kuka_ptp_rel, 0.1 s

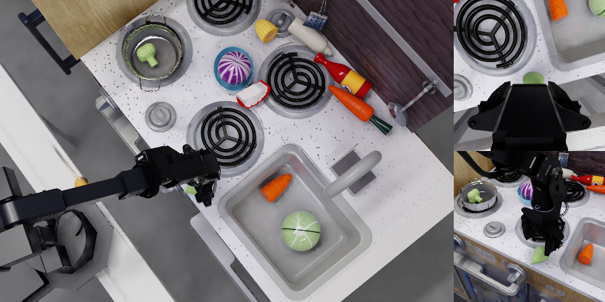R joints -15 -1 39 2 52 -1, 237 -58 58, 0 2 -100, -28 -96 -2, 52. Camera 191 -192 1027, 11 14 -98, 79 -61 0

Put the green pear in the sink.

PTP_REL {A1 0.21, A2 1.67, A3 0.58, A4 0.00, A5 -2.31, A6 0.06}
GRIP(52.1)
